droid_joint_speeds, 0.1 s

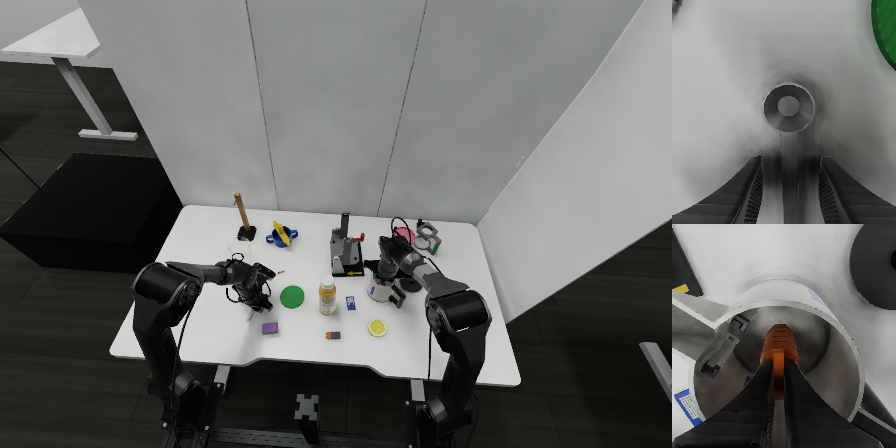R joints 23 111 -75 -8 53 37, 372 -186 92, 16 -3 -99, -22 -98 -1, 4. L joints -19 106 -47 2 32 5, 276 213 13, 2 -1 -100, -43 -90 0, 31. Camera -116 -43 938, 63 3 -77, 8 -100 3

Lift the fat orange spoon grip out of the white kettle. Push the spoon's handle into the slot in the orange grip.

[-0.01, 0.00, -0.05, 0.01, 0.04, -0.05, 1.00, -0.01, 0.01, -0.01, 0.04, 0.00, -0.04, 1.00]
